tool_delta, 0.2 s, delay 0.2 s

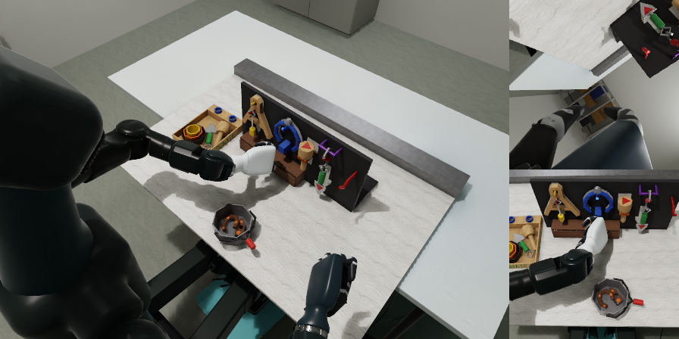R 185 687 307, 66 46 60, -35 -52 78, 23, tips -6 70 200, 0 112 197, -12 80 139, -35 88 135, -57 99 133. L 21 855 733, 1 70 71, 100 -1 0, 35, tips -16 79 183, -7 166 173, 5 111 123, 28 117 119, 51 127 115. Camera 942, 0 77 63, 100 0 0

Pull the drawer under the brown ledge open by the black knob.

R497502500500500500502t500500500i500499500r500500500 L500499511502500499499t500501500i500500500
